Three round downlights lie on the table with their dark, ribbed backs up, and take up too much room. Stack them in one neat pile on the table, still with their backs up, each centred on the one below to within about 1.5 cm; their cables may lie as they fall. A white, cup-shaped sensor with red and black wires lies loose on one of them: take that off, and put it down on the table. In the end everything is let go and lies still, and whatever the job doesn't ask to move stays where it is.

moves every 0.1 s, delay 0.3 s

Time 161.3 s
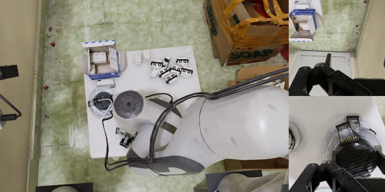C572 R490728291500600500457500410067e559578256 L409645314497588547400501491087e435602166

hold
hold
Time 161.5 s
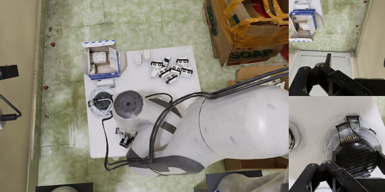C572 R490729291500600500457500410067e559578256 L409645314497588547400501491087e435602166

R502503499
R503506499
R503506499500501500521
R502505499500501500521
R502504498500502500521
R502504498500502500514
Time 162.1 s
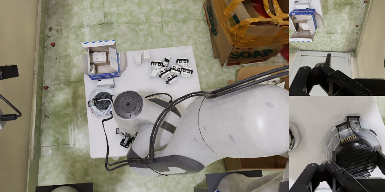C572 R490729291500600500458500409067e559578256 L409645314497588547400501491087e435602166

R501503498500502500505
R501502498
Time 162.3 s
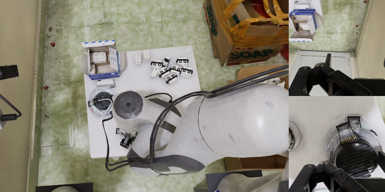C572 R490729291500600500458500409078e559578257 L409645314497588547400501491087e435602166

R501502498
R501501499
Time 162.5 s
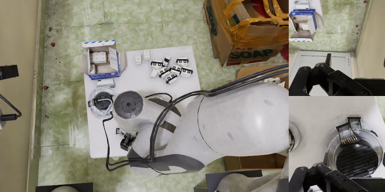C572 R490730291500600500458500409088e559578257 L409645314497588547400501491087e435602166

R501501499
R501501499
R501501499
R501501499
R500491499
R500480499
R486473512
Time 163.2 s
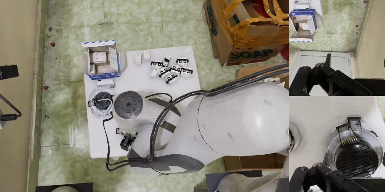C572 R490730291500600500458500409088e559578257 L409645314497588547400501491087e435602166

R472468526
R457474541
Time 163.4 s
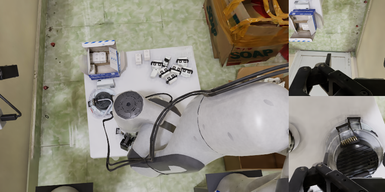C572 R490730291500600500457500410088e559578257 L409645314497588547400501491087e435602166

R447484551
R444496554
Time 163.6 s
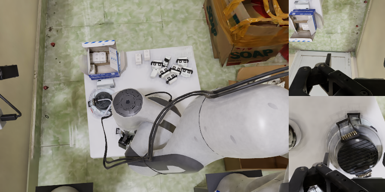C572 R488727293499600500456500410088e559578256 L409645314497588547400501491087e435602166

R444506553497500498500
R450513545496501498500
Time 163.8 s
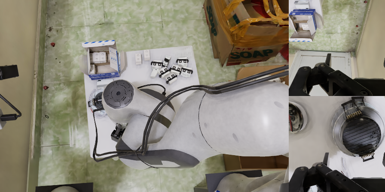C572 R482721299499600502456501410088e559578257 L409645314497588547400501491087e435602166

R455515537496501498500
R465515526497501497500
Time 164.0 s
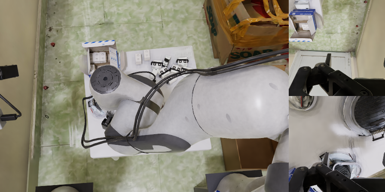C572 R475719308498600503457502410088e557581263 L409645314497588547400501491087e435602166

R474514518498500497500
R484510510498500497500
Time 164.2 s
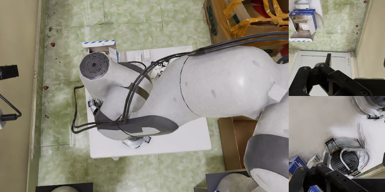C572 R468720316498600502457501410088e553585270 L409645314497588547400501491087e435602166

R492505504
R497501502
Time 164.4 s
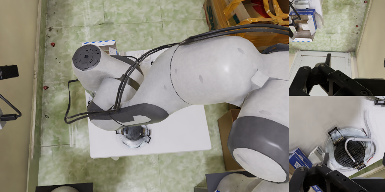C572 R463723320498600501456500410088e550589275 L409645314497588547400501491087e435602166

R499498500
R501497500
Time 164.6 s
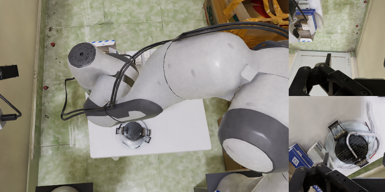C572 R461725322498600501457500410088e548591278 L409645314497588547400501491087e435602166

R501497499
R501498499
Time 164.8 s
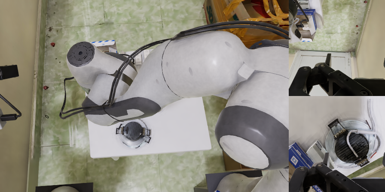C572 R460725322498600500456500410088e547592279 L409645314497588547400501491087e435602166

R502498499
R502498499
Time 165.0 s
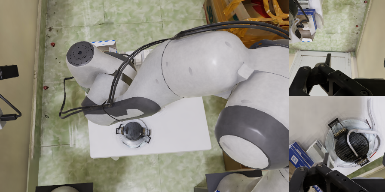C572 R460725322498600500457500410088e547592279 L409645314497588547400501491087e435602166

R502498499
R502498499
R502498499
R501498499
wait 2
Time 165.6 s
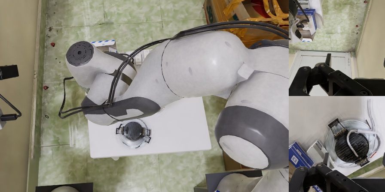C572 R460725322499600500457500410088e547592279 L409645314497588547400501491087e435602166

hold
hold
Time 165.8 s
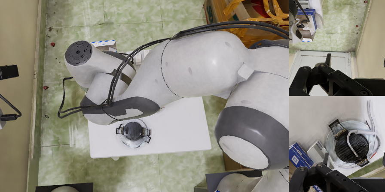C572 R460725322500600500457500410088e547592279 L409645314497588547400501491087e435602166

hold
R498509500
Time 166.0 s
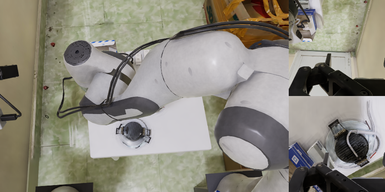C572 R460724322501600500457500410088e547592278 L409645314497588547400501491087e435602166

R497517500
R496525501
R495531501
R494530502
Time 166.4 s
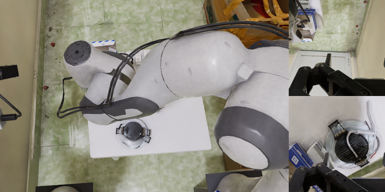C572 R460725322501600500456500410088e547592279 L409645314497588547400501491087e435602166

R494528502
R494521503501500503500
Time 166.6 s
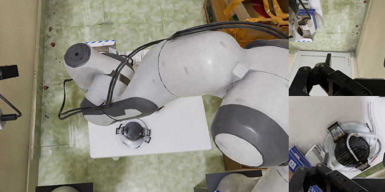C572 R461728322502600499456500410088e546594280 L409645314497588547400501491087e435602166

R494516503501500503500
R494509503501500503500
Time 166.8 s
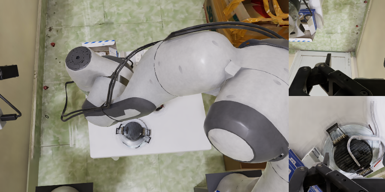C572 R461733321503600499456500410088e544596282 L409645314497588547400501491087e435602166

R494504503501500503500
R494502502501500503460
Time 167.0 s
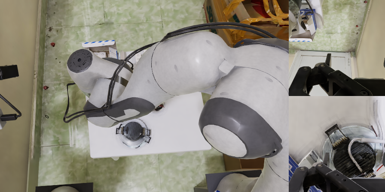C572 R461736321503600499456500410088e543597283 L409645314497588547400501491087e435602166

R495501502501500503460
R496501501501500502460
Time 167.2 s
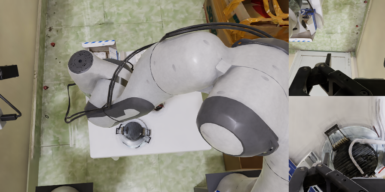C572 R461737322503600499456500410088e542598284 L409645314497588547400501491087e435602166

R497501501501500502460
R498502500501500501460
